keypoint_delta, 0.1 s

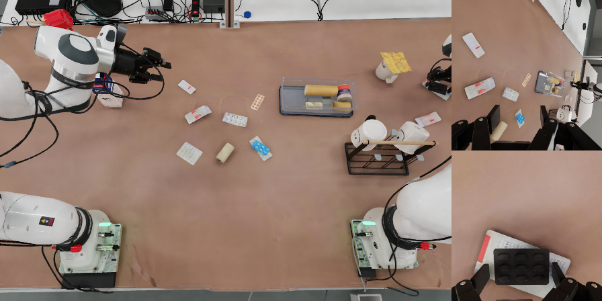R 918 1033 683, 0 100 0, 92 0 -39, 89. L -220 749 569, 74 64 21, 61 -77 18, 63. Camera 1038, -2 93 36, 100 2 0

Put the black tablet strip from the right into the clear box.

R501498500500499499500499499 L500500500497503499502497501
